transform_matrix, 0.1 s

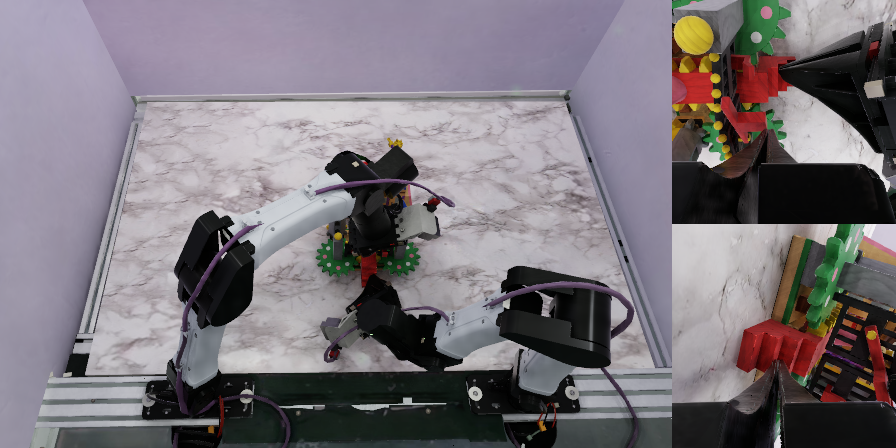R 220 -29 33, 75 42 -51, 41 30 86, 0. L 247 -19 114, -3 -32 -95, -100 -2 3, 0. Camera -166 52 944, 50 -1 -87, -1 -100 0
right matrix: -0.511 0.415 0.753 0.220 0.858 0.296 0.419 -0.029 -0.049 0.860 -0.507 0.033; gripper: 0.000
left matrix: 0.026 -0.999 -0.027 0.247 -0.949 -0.016 -0.315 -0.019 0.315 0.033 -0.949 0.114; gripper: 0.000

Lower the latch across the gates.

right matrix: -0.478 0.402 0.781 0.233 0.878 0.250 0.409 -0.027 -0.031 0.881 -0.472 0.043
left matrix: 0.022 -1.000 0.010 0.255 -0.946 -0.024 -0.324 -0.029 0.324 -0.002 -0.946 0.110
